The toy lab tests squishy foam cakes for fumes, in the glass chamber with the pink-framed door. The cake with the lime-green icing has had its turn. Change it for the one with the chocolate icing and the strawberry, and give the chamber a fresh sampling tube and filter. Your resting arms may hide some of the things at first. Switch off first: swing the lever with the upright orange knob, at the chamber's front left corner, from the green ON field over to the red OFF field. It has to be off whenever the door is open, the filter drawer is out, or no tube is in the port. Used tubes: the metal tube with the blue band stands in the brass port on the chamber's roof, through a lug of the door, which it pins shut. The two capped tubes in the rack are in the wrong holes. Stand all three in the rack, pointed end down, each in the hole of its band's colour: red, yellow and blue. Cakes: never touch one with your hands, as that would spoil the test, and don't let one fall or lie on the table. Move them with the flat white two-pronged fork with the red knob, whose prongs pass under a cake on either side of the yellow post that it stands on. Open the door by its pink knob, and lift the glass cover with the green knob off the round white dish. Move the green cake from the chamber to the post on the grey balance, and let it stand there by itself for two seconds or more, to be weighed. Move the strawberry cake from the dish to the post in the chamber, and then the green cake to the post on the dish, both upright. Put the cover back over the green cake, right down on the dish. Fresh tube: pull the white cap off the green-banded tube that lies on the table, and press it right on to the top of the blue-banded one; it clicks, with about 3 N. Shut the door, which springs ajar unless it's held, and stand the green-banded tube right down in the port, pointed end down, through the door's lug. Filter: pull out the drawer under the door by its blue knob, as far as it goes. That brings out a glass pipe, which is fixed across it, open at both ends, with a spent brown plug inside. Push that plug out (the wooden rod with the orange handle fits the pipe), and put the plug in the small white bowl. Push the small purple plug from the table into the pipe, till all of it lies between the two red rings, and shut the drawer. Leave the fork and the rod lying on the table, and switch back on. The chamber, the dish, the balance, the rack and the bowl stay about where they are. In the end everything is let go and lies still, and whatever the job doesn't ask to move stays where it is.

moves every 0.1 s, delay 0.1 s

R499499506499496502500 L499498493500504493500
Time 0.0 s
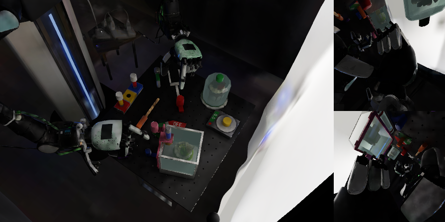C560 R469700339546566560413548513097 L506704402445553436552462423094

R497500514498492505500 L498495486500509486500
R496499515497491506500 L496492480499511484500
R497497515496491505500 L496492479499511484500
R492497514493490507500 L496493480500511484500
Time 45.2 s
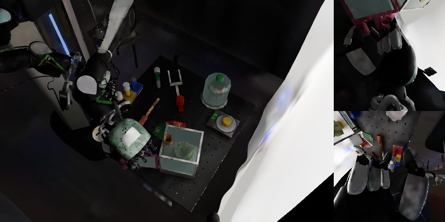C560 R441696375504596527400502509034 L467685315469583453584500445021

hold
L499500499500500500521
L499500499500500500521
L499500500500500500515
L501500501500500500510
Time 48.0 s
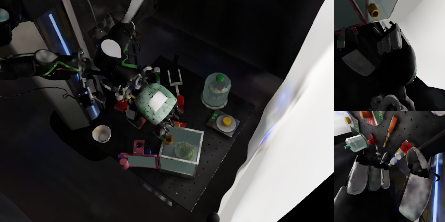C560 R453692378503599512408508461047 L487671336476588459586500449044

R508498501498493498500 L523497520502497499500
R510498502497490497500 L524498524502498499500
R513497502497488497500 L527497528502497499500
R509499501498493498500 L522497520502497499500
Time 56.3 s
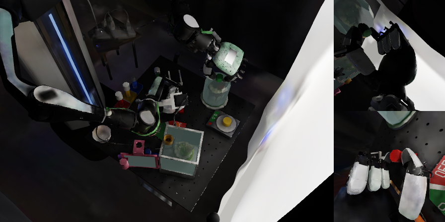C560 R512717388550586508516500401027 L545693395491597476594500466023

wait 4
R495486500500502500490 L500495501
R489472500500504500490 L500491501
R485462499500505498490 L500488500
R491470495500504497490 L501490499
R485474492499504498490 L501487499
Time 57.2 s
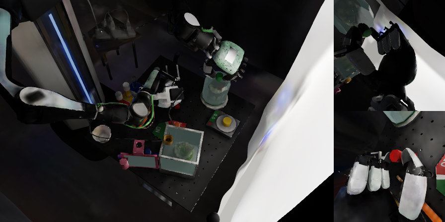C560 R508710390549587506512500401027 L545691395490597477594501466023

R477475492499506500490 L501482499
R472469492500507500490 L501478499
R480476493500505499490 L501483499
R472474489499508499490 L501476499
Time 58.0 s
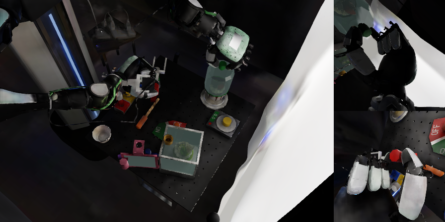C560 R487693386545589493489498401027 L545675396490597477594501466023

R476489480497516500490 L500470497
R474491479496519501490 L500464499
R473493479497519501490 L508470511
R475493481497518501490 L514482523
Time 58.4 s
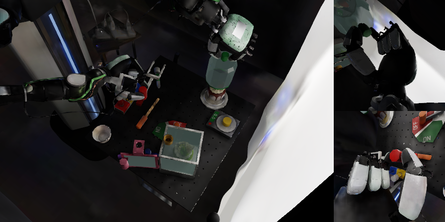C560 R477690380541589480467494406027 L546665397490597478594501465023

R482496484498514501490 L513493524
R484494486498513499490 L517497530
R482497484499516501490 L518498533
R484497486498513501490 L515497526
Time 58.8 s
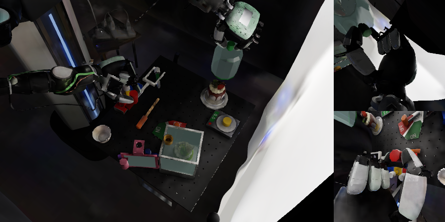C560 R470688375534590472449492414027 L551662406490597477594501465023

R484497486498513500490 L516498529
R482497485498516500490 L517498532
R485498487499514500490 L515497526
R485498487498513500490 L516498529
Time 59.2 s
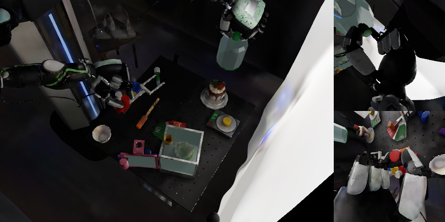C560 R464688370526590465433490426027 L557662417490597477594501465023

R484498485498515499490 L517498531
R486499487499513500490 L515498526
R486499487498512499490 L515498528
R485500485498515499490 L517499531
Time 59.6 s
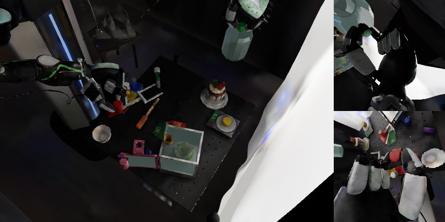C560 R458689365519590460421490440027 L563662427490597478594501465023

R488500486497513499490 L515498525
R488503486498514498490 L508499514
R488505485498517497490 L502498504
R489510482498519497490 L500497497
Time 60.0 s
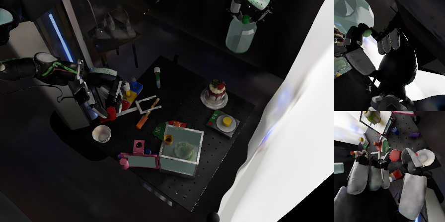C560 R453689358511588455410490458027 L567662436490597477594502467023

R493513483500519496490 L500496496
R499517485500518496490 L500497496
R502518484499518495490 L500497497
R503513492500511497490 L500497497
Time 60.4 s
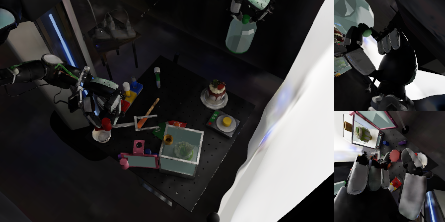C560 R450694351503588453401495484027 L567662436490597476594501467023

R505512496500509498490 L500498497
R505512494500510497490 L499499498
R506512492499511497490 L500499499
R505508495499507498490 L500500501
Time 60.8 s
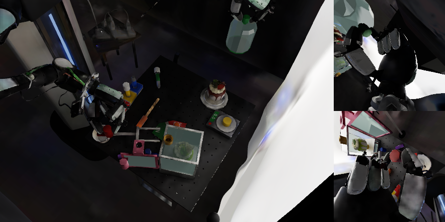C560 R450699347498588452400498500027 L567662435491597476594501466023

R504507497499506498490
R504505497499506498490
R503506496499507499490
R503506496499507499490
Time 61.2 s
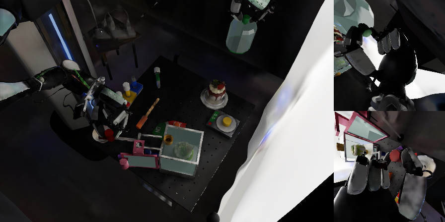C560 R451703346495588452400499509027 L567661435491597476594500466023

R504505496499507498490
R504504496499506498490
R503502498499503498490
R503499500
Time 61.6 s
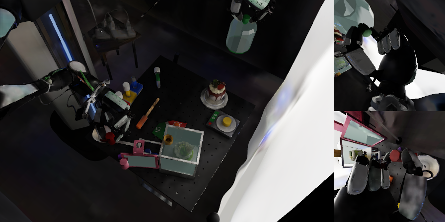C560 R451705344492587452402500517027 L567661435491597476594501466023

R502498499
R501498499
R501498498
R501498498
R501498498
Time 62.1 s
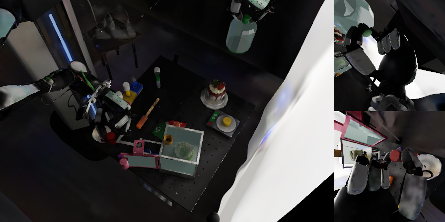C560 R452705344492587452402501518027 L567662435491597476594501466023

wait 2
R509499496500501501490
R518499493
R526499492
R529500494
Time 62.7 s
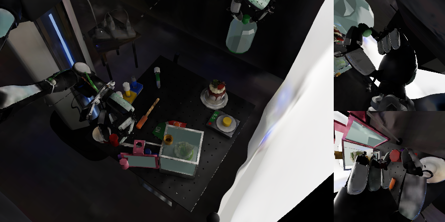C560 R456705342491587451402500519027 L567662435491597476594501466023

R530501494
R531501495
R531501495
R530501496
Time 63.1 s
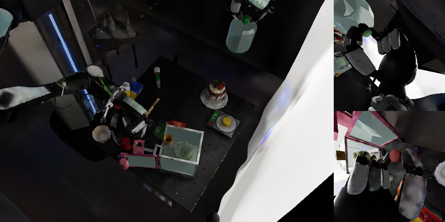C560 R467705339491587451402500519027 L567662435491597476594501466023

R519501498
R516501499
R516501498
R517500498
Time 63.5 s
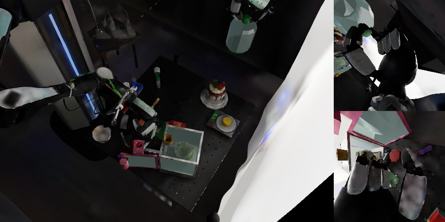C560 R474705337491587451402500519027 L567662435491597476594501466023

R514500499
R508496500
R504492501
R502489501
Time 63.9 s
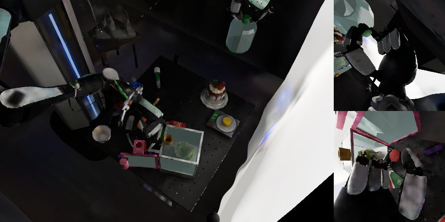C560 R479704337491587451402500519027 L567662435491597476594501466023

R501488501
R500492500
R500496500
hold
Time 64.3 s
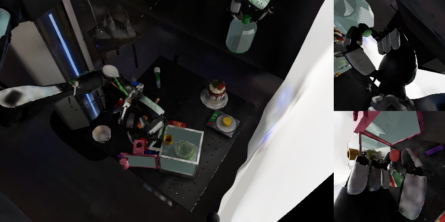C560 R479701337491587451402500519027 L567662435491597476594501466023

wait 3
R486500503
R472500506
R464500507
R462501507
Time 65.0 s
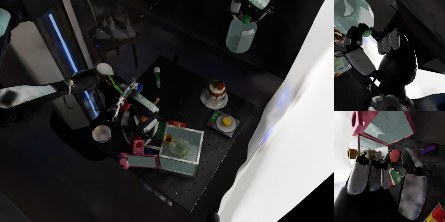C560 R473700339492587452402501518027 L567662435491597476594501466023

R462500506
R462499506499500501490
R465485511499500502490
R469470516500500503490
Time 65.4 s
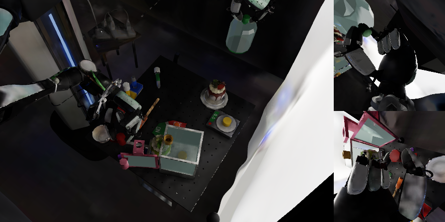C560 R459700342490587452402499519027 L567662435491597476594501466023

R481457520500498500490
R489452520500498497490
R496451520501497496490
R500451521501497497490
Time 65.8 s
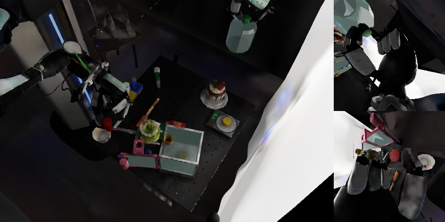C560 R452685349490586450401498516027 L567662435491597476594501466023

R516459522501496497490
R531467522500495496490
R541486521501494497490
R542499517502496499490
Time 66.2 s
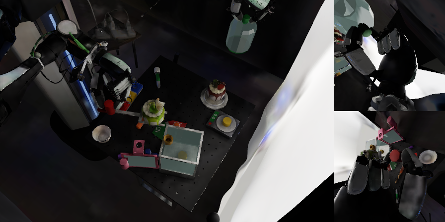C560 R458670356494586450401500512027 L567662435491597476594501466023

R536506513501497501490
R535510511
R536514510
R534516509
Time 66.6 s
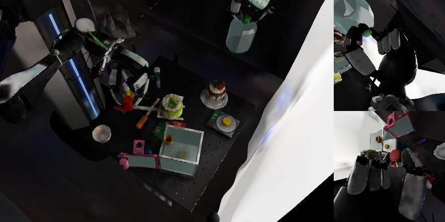C560 R471672359495587450401500510027 L567662435491597476594501466023

R533518509501498501490
R534520509
R532518508
R532519508500498500490
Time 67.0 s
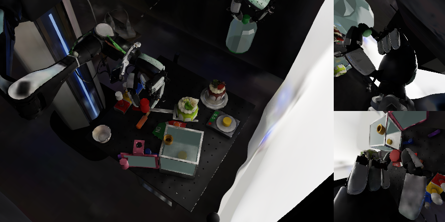C560 R483679361495587451400499509027 L567662435491597476594501466023

R534520509
R531519508
R531520508500498500490
R533521509
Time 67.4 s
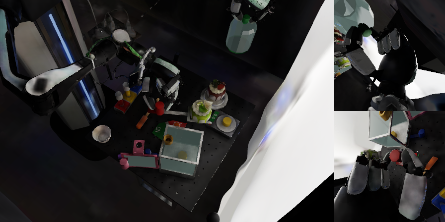C560 R495686362496587451400500508027 L567662435491597476594501466023

R531520508
R532520509500498501490
R532519509
R529518508
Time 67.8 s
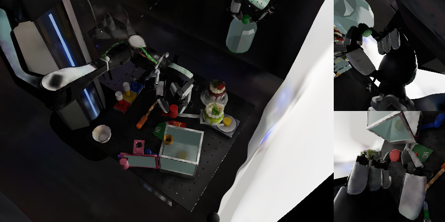C560 R506693363496587451400499507027 L567662435491597476594501466023

R519512507
R516510507500498500490
R516509506
R515509504
